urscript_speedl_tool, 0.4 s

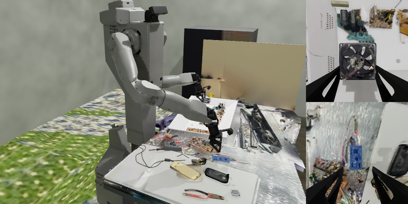R 393 804 1413, 32 94 -11, -30 -1 -95, 74. L 449 804 2268, 39 91 -16, -39 0 -92, 78. Base. Head 0 68. Camera 888, 0 34 94, 100 0 0

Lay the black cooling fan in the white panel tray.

speedl(in_tool([0.000, 0.000, 0.000, 0.00, 0.00, 0.00]), a=5) # right
rq_move(42) # right
speedl(in_tool([0.012, -0.030, 0.006, 0.03, 0.02, -0.01]), a=5) # left
rq_move(148) # left
set_base([0.000, 0.000, 0.000])
set_head([0.00, 0.00])
